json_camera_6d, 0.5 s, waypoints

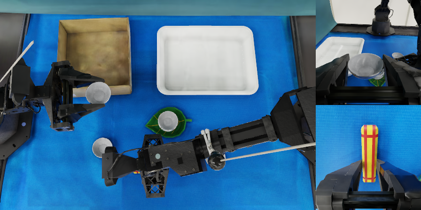R -8 173 761, 0 29 96, -5 -96 29, 21. L -131 -27 620, 100 -8 3, 9 96 -28, 53. Camera 798, 0 -28 -96
{"right": {"position": [-0.008, 0.173, 0.761], "rotation": [-0.999, 0.043, -0.017, -0.046, -0.956, 0.289], "gripper": 0.021}, "left": {"position": [-0.131, -0.027, 0.620], "rotation": [0.007, -0.284, -0.959, 0.089, 0.955, -0.282], "gripper": 0.053}}

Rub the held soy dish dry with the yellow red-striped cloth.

{"right": {"position": [-0.016, 0.132, 0.670], "rotation": [-0.932, -0.102, -0.348, -0.028, -0.937, 0.349], "gripper": 0.000}, "left": {"position": [-0.131, -0.027, 0.620], "rotation": [0.007, -0.283, -0.959, 0.088, 0.955, -0.282], "gripper": 0.012}}
